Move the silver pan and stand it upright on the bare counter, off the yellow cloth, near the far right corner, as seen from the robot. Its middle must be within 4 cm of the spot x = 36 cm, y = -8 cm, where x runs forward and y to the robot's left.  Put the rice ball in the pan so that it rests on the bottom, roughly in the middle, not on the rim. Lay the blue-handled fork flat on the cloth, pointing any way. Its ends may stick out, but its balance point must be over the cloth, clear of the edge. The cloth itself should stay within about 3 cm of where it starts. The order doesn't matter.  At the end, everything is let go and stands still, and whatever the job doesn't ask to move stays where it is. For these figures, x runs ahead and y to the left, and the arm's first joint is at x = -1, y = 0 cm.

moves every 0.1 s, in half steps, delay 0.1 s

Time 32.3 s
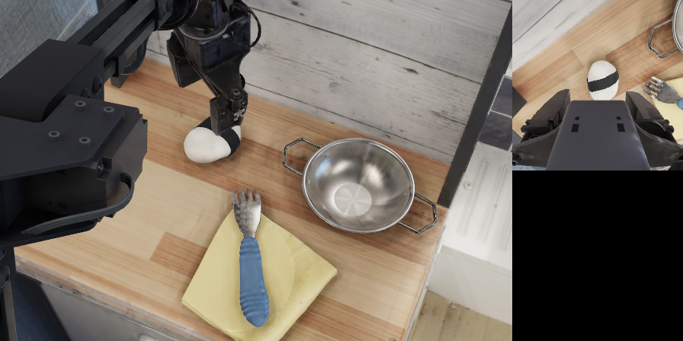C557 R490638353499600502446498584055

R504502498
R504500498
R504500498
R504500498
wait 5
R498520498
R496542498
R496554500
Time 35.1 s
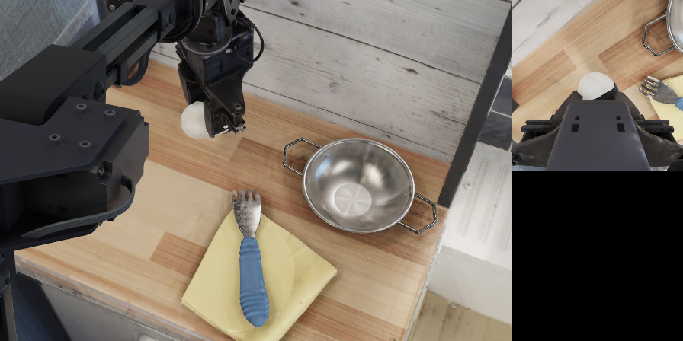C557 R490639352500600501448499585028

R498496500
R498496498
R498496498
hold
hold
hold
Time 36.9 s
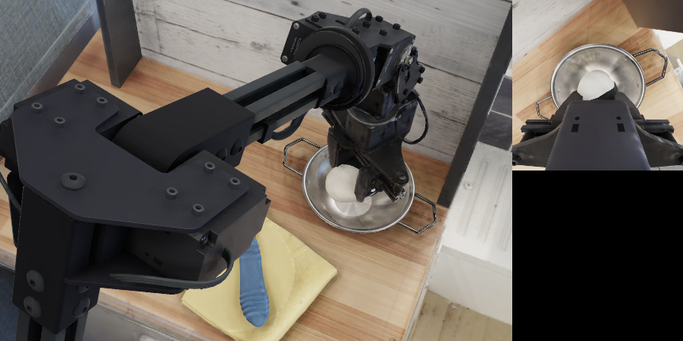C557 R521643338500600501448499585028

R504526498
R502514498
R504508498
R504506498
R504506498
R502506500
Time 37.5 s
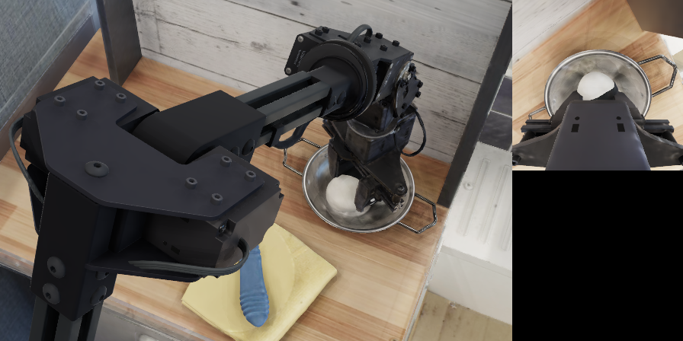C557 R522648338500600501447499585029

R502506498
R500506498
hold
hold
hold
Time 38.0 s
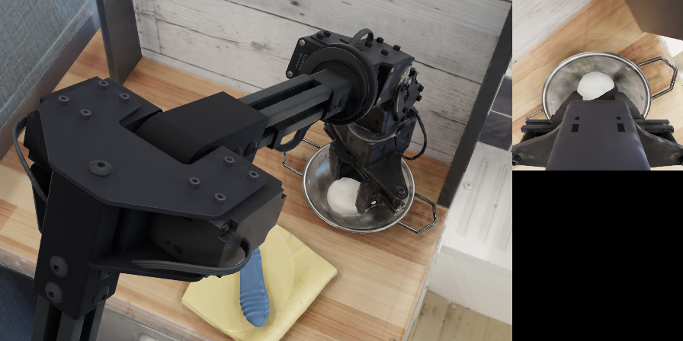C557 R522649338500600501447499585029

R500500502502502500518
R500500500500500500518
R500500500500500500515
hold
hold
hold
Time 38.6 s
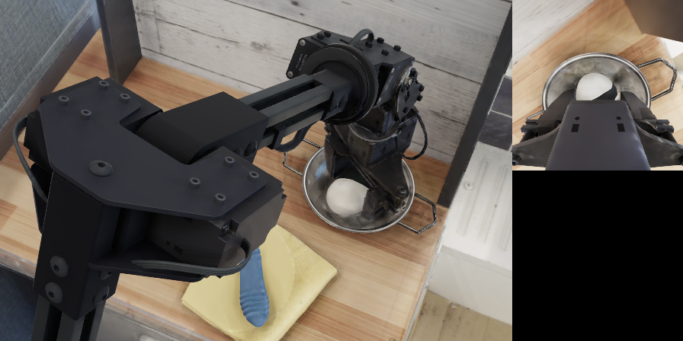C557 R522649338501600502447499585045

hold
R498472498
R498444500
R478416495500500500511
R460402494500500500511
R456418493502502498506
R452442495
R468470496
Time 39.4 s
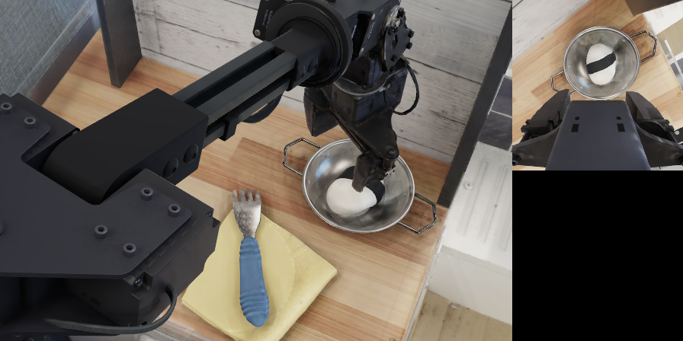C557 R517631337501600503447498585055

R488488497
R494496498
R494496498
R496498496
R496496498
R496496498
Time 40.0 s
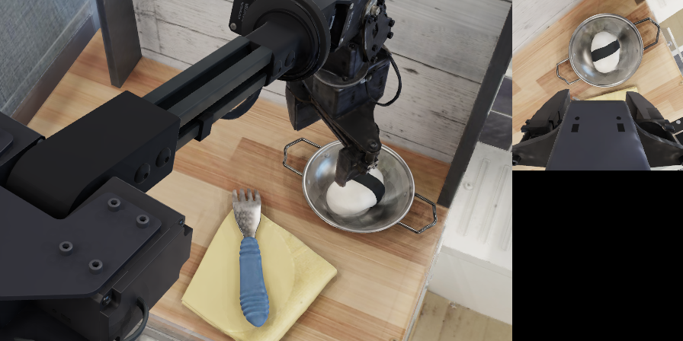C557 R514629336501600502447498585055

hold
hold
hold
hold
hold
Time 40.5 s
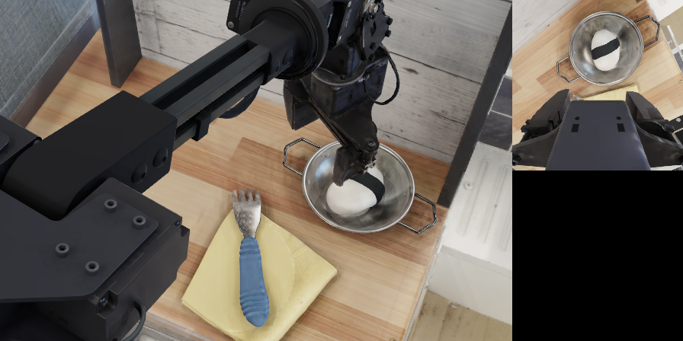C557 R514629336501600502447499585055

hold
hold
hold
hold
hold
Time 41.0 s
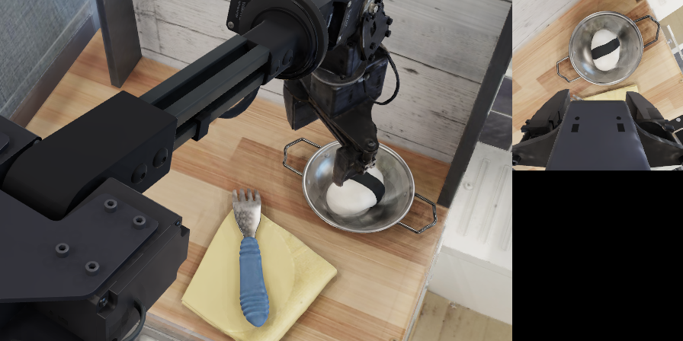C557 R514629336501600502448499585055

hold
hold
hold
hold
hold
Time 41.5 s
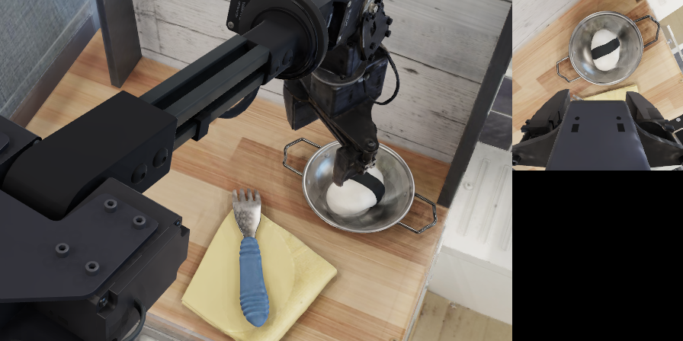C557 R514629336501600502448499585055

done
